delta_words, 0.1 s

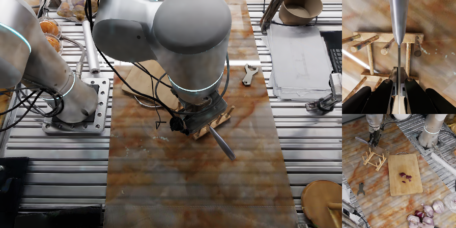R 86 615 235, 14 99 7, -83 16 -54, 3. Camera 723, -1 93 36, 100 1 0

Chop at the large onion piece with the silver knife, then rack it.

R left 9 down 22 away 2 tipaway 2 close 3
